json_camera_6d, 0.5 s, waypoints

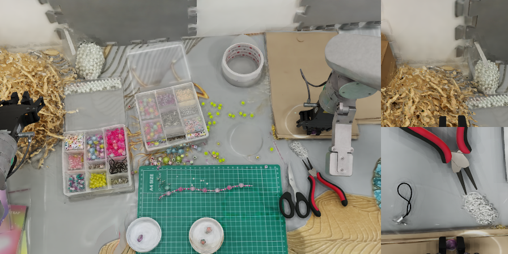R 269 5 918, 0 40 92, -100 -5 2, 12. L -316 -52 784, -8 -59 80, 100 -7 4, 13. Camera 859, 0 -40 -92
{"right": {"position": [0.269, 0.005, 0.918], "rotation": [-0.056, 0.915, -0.399, -0.998, -0.051, 0.023], "gripper": 0.012}, "left": {"position": [-0.316, -0.052, 0.784], "rotation": [-0.037, -0.805, -0.592, 0.996, -0.074, 0.039], "gripper": 0.013}}

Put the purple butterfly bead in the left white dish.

{"right": {"position": [0.266, 0.000, 0.899], "rotation": [-0.067, 0.914, -0.401, -0.998, -0.061, 0.026], "gripper": 0.008}, "left": {"position": [-0.316, -0.052, 0.784], "rotation": [-0.037, -0.805, -0.592, 0.996, -0.074, 0.039], "gripper": 0.014}}
